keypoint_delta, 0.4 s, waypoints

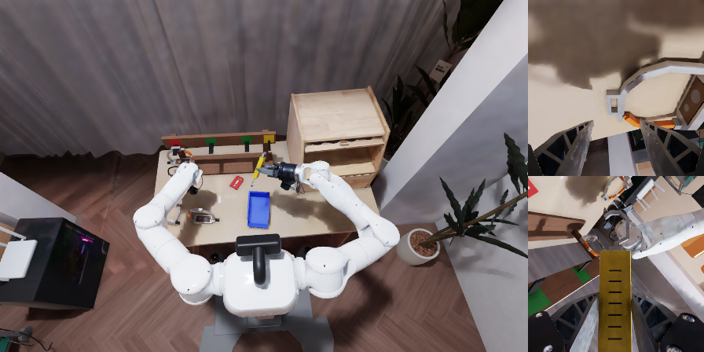R -27 981 608, -93 22 28, -36 -63 -69, 30. L -482 1258 611, -51 86 -2, -16 -12 -98, 44. Camera 1333, -1 87 50, 100 1 0

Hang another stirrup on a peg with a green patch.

R500500500489481479510519521 L495507501501499496502500505
